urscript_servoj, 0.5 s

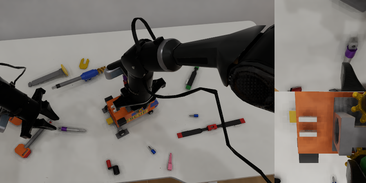R joints 41 135 -90 -3 47 19, 332 -18 111, 1 1 -100, 40 -92 0, 20. L joints 4 135 -68 -42 40 -39, 336 239 55, -9 -46 -88, 98 -19 0, 25. Camera 19 24 718, 51 -6 -86, -11 -99 0
servoj([0.7197, 2.3481, -1.5788, -0.0480, 0.8172, 0.3338]) # right
rq_move(205) # right
servoj([0.0756, 2.3495, -1.1804, -0.7276, 0.6970, -0.6733]) # left
rq_move(191) # left

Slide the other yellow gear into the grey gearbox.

servoj([0.7112, 2.3627, -1.6208, -0.0394, 0.8441, 0.3234]) # right
rq_move(238) # right
rq_move(189) # left
